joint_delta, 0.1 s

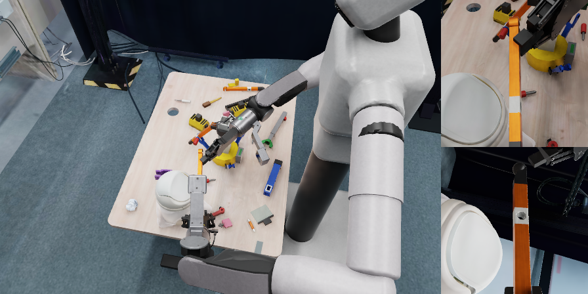R joints 1 24 -46 -98 -85 -9 -1, 379 108 237, 57 80 -15, -5 22 97, 15. L joints -1 74 25 -92 -31 -3 -59, 356 283 221, 18 -69 -70, -98 -22 -3, 30. Camera 214 696 1121, 11 -59 -80, -98 -19 0

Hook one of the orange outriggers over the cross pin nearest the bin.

R515489490519488495497485 L498501503500500500500499
